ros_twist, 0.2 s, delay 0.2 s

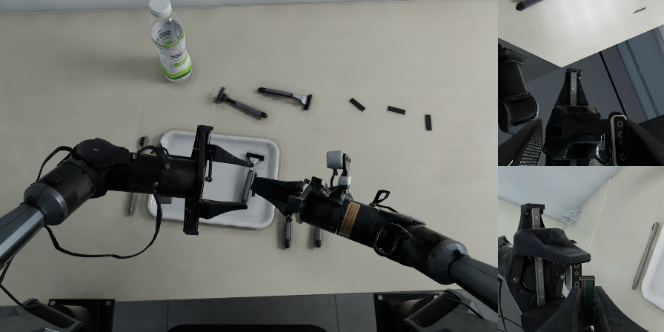R 206 -33 219, 42 90 -13, 30 -27 -91, 10. L 207 0 221, 1 -91 -42, 91 -16 37, 61. Camera -6 -13 863, 36 0 -93, -2 -100 -1

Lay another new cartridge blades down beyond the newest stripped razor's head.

right_twist: {linear: {x: 0.001, y: -0.001, z: -0.002}, angular: {x: 0.00, y: 0.00, z: -0.01}}
right_gripper: {position: 0.000}
left_twist: {linear: {x: 0.003, y: 0.000, z: 0.001}, angular: {x: 0.00, y: 0.00, z: -0.01}}
left_gripper: {position: 0.062}
